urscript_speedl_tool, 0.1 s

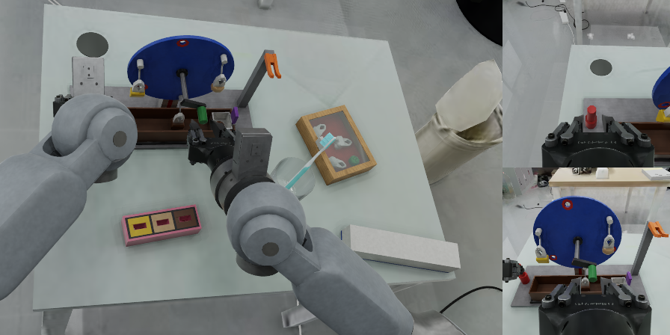R 147 720 436, -14 60 79, 99 1 17, 30. L -48 803 494, -11 77 63, 98 -1 18, 30. Camera 880, 28 86 44, 95 -31 0

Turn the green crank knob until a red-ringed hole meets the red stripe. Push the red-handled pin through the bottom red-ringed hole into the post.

speedl(in_tool([0.000, 0.001, 0.022, 0.00, 0.00, 0.00]), a=5) # right
rq_move(180) # right
speedl(in_tool([0.003, 0.004, 0.025, 0.00, 0.00, 0.00]), a=5) # left
rq_move(183) # left
